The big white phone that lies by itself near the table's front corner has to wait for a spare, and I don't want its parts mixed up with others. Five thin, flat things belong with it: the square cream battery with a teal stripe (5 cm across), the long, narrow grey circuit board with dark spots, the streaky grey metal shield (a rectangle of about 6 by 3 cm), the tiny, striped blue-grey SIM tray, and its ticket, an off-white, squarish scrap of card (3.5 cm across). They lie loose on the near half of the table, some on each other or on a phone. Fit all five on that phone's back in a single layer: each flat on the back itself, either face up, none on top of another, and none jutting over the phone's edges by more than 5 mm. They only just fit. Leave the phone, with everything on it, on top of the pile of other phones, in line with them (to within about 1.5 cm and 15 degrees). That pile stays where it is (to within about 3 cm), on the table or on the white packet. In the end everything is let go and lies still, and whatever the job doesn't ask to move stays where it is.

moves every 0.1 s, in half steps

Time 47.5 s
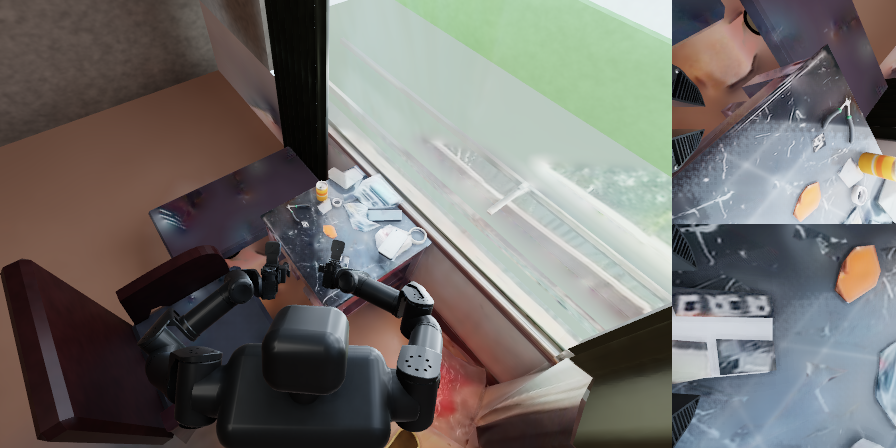C557 R506835410510586549598500479092e560749330 L452806401505577564600500493019e385755308

R502516498
R502516498
R502510498500500500495
R502504498500500500495
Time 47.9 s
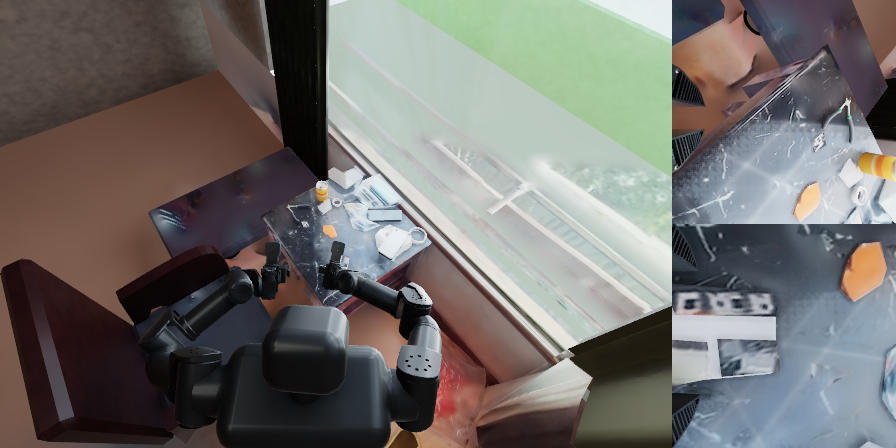C557 R507838410510586549598500480090e559749329 L452806401505577564600500493019e385755308

R500502498500500500495
R500502498500500500490
R500502498500500500490
R500502498498500500490
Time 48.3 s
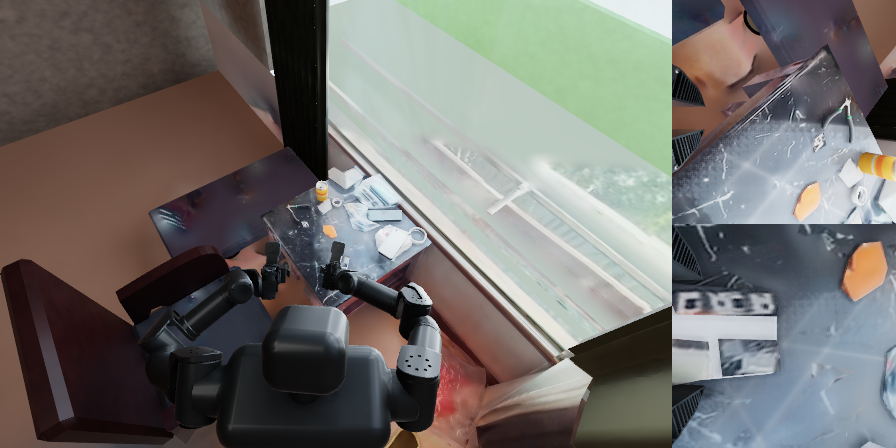C557 R507838410510586549598500480080e559750329 L452806401505577564600500493019e385755308

R500500500500500500490
R502500500500500500490
R500498500500500500490
R500500500500500500495
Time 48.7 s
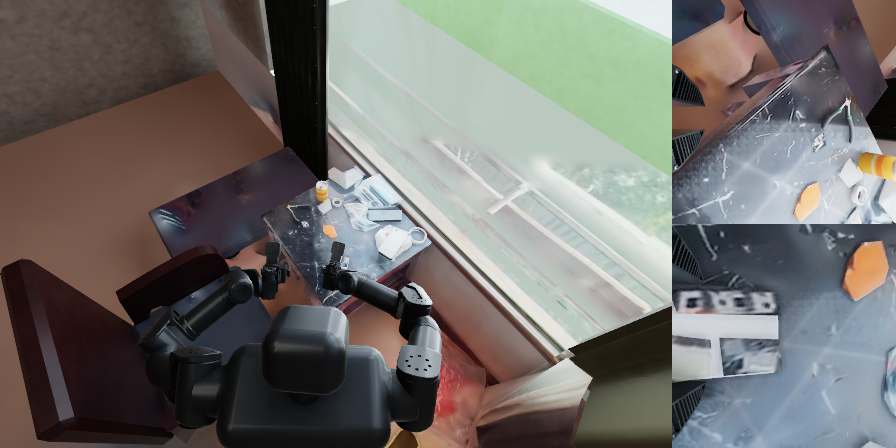C557 R507838410510586549598500480076e560750329 L452806401505577564600500493019e385755308

R500500500500500500495
R500500500500500500495
R500500500500500500505
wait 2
R500492500500500500490
R500486500
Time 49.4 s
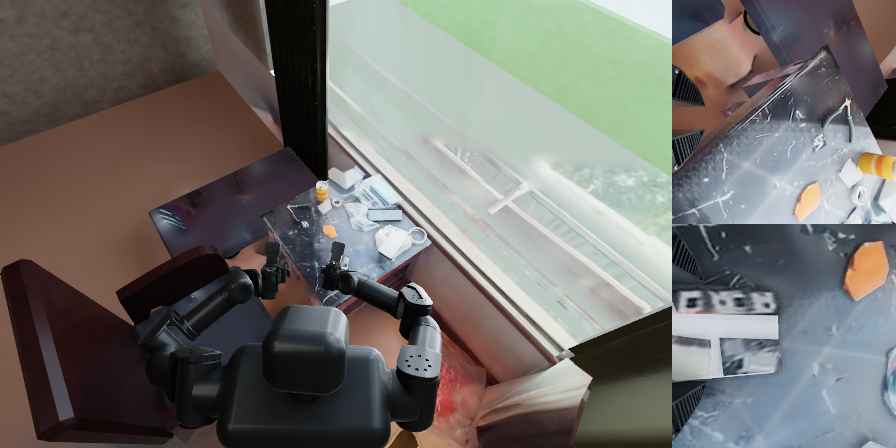C557 R507838409510587549598500480076e560749329 L452806401505577564600500493019e385755308

R502474504
R505464508
R517456515502504502490
R527452516500508502490
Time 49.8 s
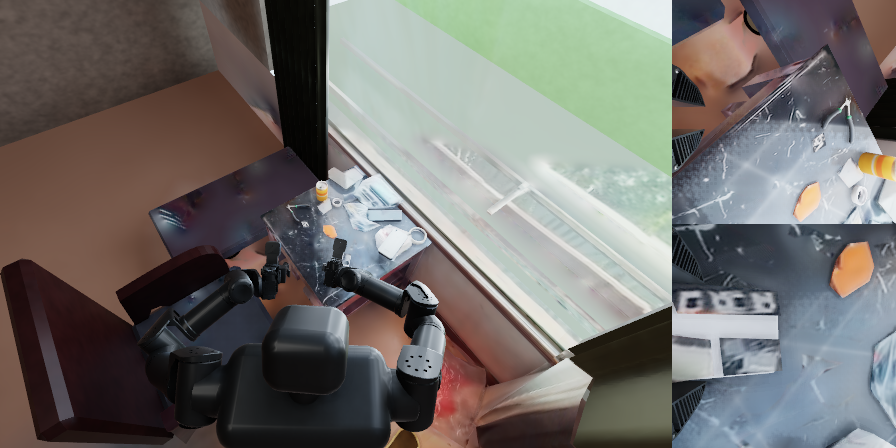C557 R509831410511587548597500478076e564747330 L452806401505577564600500493019e385755308

R544450525500510500490
R552448532502512500490
R563456534502514500490
R562464532502512500490
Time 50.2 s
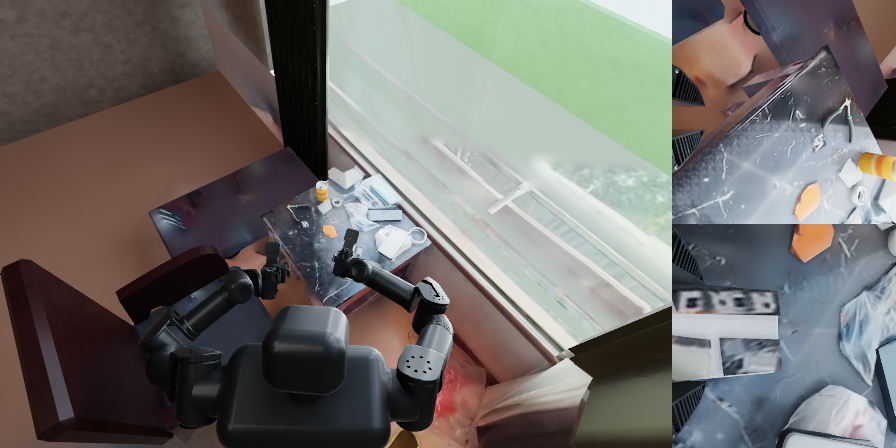C557 R520823415515587547595500470076e569744330 L452806401505577564600500493019e385755308

R544476523502508500490
R546478525502510500490e512496497
R554478528500512502490
R552482524500512500490
